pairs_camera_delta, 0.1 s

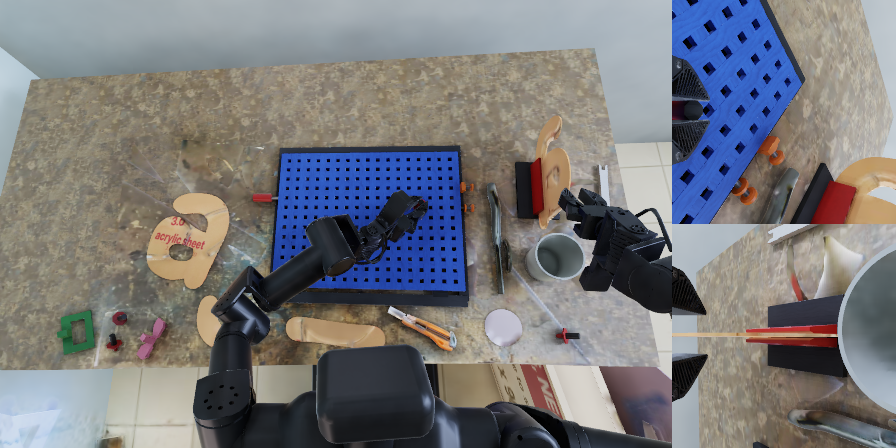R 546 -67 921, 12 -49 87, -99 -4 12, 30. L 233 -56 1107, 66 -40 64, 68 68 -27, 15. Camera 1127, -9 -28 -95

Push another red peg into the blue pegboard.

R: position x=+0 y=+0 z=+0 rotation rx=+0.0 ry=+0.0 rz=+0.0 grip=-1 | L: position x=+0 y=+2 z=+5 rotation rx=-0.1 ry=-0.2 rz=+0.1 grip=-15
